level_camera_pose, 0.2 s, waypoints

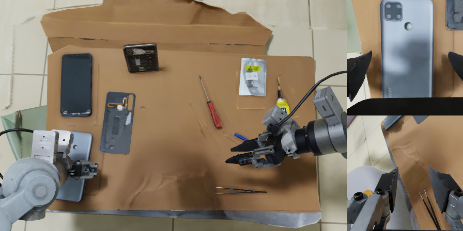R 124 1081 250, -82 57 -6, 35 57 74, 37. L -236 1196 262, 4 94 34, 99 0 -12, 92. Camera 1224, 0 95 30, 100 0 0
R531770313418557494535557574037 L441799316504594534599500488092

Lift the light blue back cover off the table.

R531770313418557494535557574036 L441800316504594534599500489092
